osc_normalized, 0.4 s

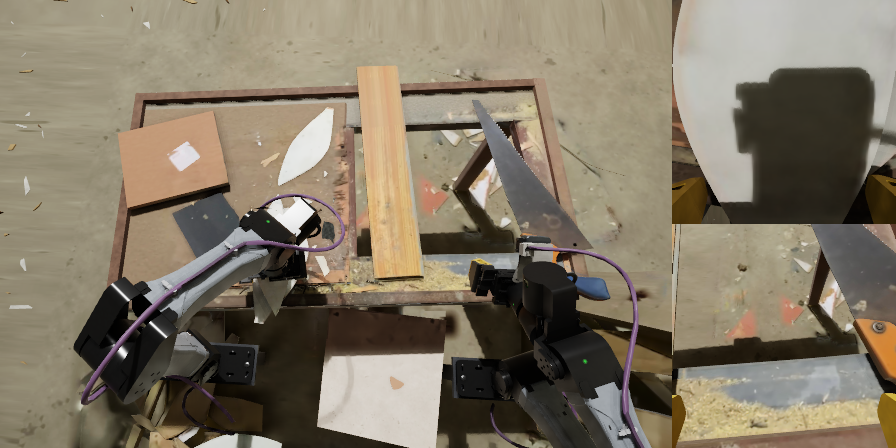R 210 -276 139, 71 0 -70, 0 -100 0, 93. L 191 182 51, -2 14 -99, 17 -98 -14, 78. Camera 32 38 898, 30 2 -95, 6 -100 0

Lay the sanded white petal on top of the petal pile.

[0.000, 0.000, 0.000, 0.000, 0.000, 0.000, -1.00, -0.004, -0.001, -0.090, -0.009, -0.004, 0.007, -0.55]
